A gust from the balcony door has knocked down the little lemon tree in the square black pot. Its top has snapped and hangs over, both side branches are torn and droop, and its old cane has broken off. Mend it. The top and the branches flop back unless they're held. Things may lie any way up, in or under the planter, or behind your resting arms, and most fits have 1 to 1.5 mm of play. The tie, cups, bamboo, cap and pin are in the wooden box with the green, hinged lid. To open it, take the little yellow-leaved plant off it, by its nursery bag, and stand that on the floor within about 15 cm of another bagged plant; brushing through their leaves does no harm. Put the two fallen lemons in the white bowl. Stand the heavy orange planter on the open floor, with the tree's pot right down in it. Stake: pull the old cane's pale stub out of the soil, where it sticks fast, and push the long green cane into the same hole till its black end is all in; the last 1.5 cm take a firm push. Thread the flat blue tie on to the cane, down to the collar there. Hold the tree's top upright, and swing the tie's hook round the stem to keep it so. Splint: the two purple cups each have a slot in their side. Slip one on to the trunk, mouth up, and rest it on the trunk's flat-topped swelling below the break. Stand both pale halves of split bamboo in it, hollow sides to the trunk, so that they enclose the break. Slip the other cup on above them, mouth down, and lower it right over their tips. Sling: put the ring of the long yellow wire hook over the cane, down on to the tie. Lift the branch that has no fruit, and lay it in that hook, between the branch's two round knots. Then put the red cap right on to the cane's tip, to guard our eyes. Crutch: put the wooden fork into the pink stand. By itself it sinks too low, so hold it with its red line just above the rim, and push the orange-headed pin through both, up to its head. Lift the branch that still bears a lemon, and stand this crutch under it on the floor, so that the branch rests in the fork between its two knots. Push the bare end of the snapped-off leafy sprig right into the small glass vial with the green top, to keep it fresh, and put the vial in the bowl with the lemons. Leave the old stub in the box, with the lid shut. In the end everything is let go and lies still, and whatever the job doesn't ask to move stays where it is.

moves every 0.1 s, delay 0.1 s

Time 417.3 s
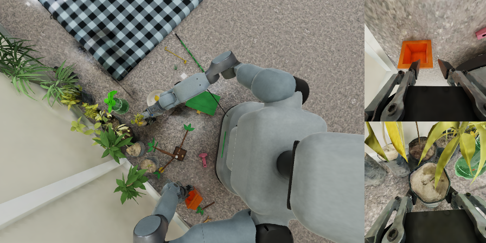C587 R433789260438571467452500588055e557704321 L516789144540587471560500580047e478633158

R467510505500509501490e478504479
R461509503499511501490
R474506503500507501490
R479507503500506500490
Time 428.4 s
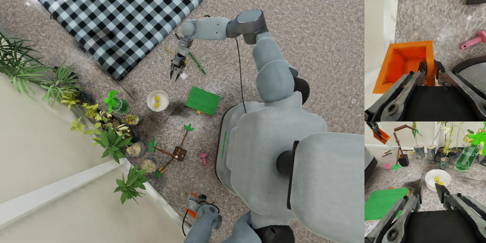C587 R485768324466552422408500540033e577676351 L525768143496599489541511591017e490614130

hold
L499499497e502498497
L497497488498499501490e508494488
L495493475496496502490e517489475
L496490465494494503490e527485465
L498488461494493503490e537485456
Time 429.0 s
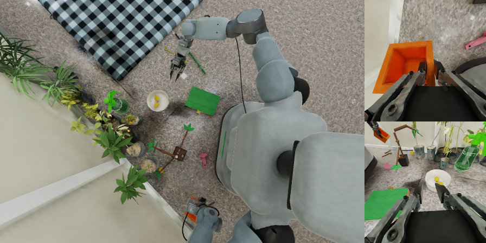C587 R485767324466552422408500540033e577676351 L524766137494599486538515591017e495612124

L503489462494492503490e547488451
L508492467495492503490e555495448
L514497477497493502490e561504449
L517503489499493501490e565514452
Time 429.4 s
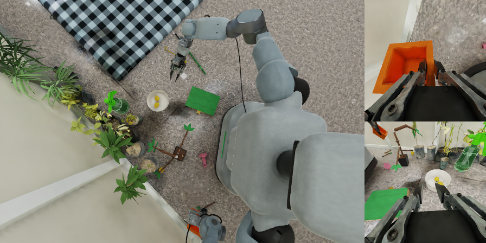C587 R485767324466552422408500540033e577676351 L526763123492597477529524593017e514609104

L516508504501495501490e566526457
L513513519503497502490e563538465
L508516533505499503490e557547473
L503517544507502503490e549553482
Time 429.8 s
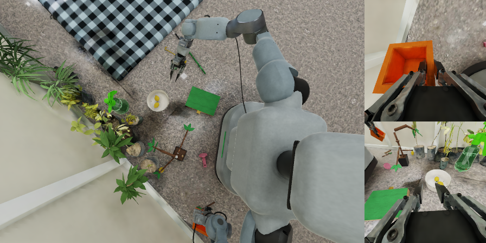C587 R485767324466552422408500540033e577676351 L532767125492597478524523594017e539621088

L496515552507504503490e539556490
L490511554507505504490e530556497
L485508554507506505490e521551502
L485504546506505505490e514543505
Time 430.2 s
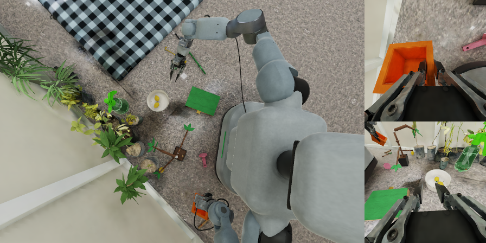C587 R485767324466552422408500540033e577676351 L531772146486598488530516594017e554643084

L488502537504504504490e507532506
L492500522502503503490e503520504
L495499511e501507502
L497499503
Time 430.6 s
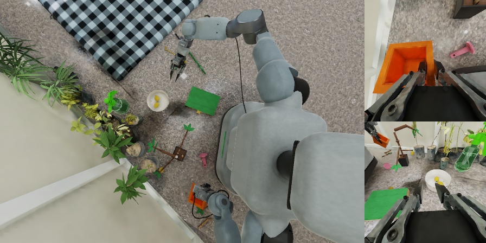C587 R485767324466552422408500540033e577676351 L528773157481598493534513593017e558655086

L498499502
L499499502
L498499502
L498499502
L498500502
L498500502
L498499502
L498499501
L498500501
L498500501
L498499501
L498499501
L496493515500501497490
L493487528499502494490
L486484537501502496490
